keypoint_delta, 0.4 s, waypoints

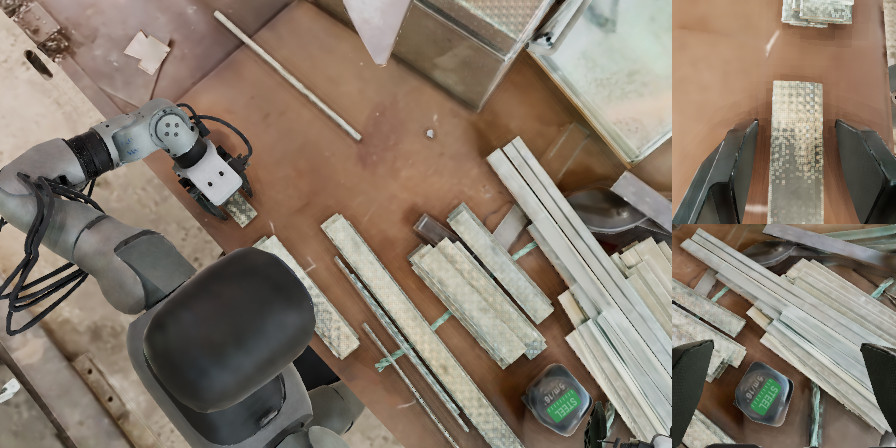R 336 869 -81, 24 60 76, 94 4 -33, 82. L -148 1077 211, 45 75 -49, -74 0 -68, 44. Camera 1090, 0 99 17, 100 0 0

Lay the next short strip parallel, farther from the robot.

R500500500496499502504500499 L529454486510483487515483495
